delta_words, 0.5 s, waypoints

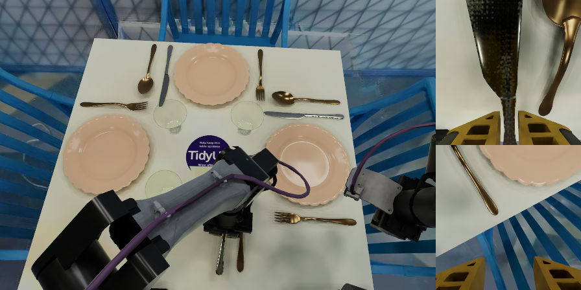R 316 537 91, 6 98 16, 48 -17 86, 34. L 14 650 59, -6 95 -32, 99 1 -13, 9. Camera 698, 0 92 38, 100 0 0

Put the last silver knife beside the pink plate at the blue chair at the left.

R right 0 tipaway 0 close 1 L left 118 up 131 near 23 tipaway 8 cw 35 tipright 8 close 9
